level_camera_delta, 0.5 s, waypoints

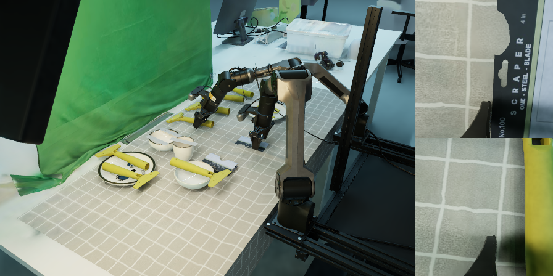R -30 726 1346, -44 87 20, 43 1 90, 72. L 191 720 1177, -8 99 8, 49 -3 87, 73. Camera 746, 0 52 86, 100 0 0

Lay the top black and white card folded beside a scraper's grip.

R558448455495509497501 L457452445507511497499
